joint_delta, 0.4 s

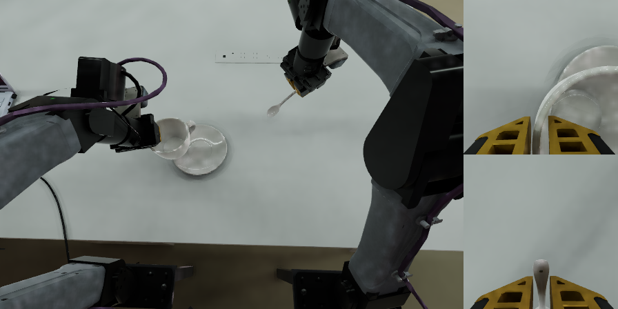R joints 12 123 110 -69 6 67, 444 -151 121, 16 -7 -98, -81 -58 -9, 8. L joints -3 80 49 -35 3 -12, 312 204 99, 41 -8 -91, 11 -98 14, 9. Camera 54 -4 568, 42 3 -91, 3 -100 -2

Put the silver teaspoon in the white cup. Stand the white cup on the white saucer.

R564479543541634411492 L295546498537310154491
